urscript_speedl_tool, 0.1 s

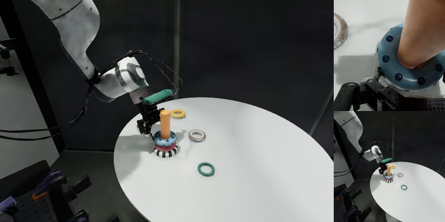R -39 453 588, 37 86 -34, -67 0 -74, 87. Camera 512, -1 49 87, 100 2 0

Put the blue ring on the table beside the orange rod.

speedl(in_tool([0.000, 0.005, 0.000, 0.00, 0.00, 0.00]), a=5)
rq_move(0)
